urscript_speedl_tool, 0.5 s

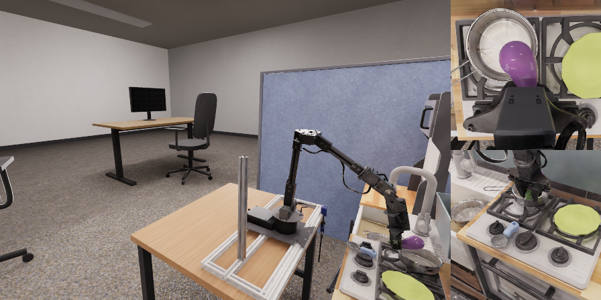R 490 397 549, 21 96 -16, -61 1 -79, 25. Camera 477, 0 22 98, 100 0 0

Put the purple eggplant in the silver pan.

speedl(in_tool([0.047, -0.041, 0.038, 0.01, 0.13, -0.03]), a=5)
rq_move(188)
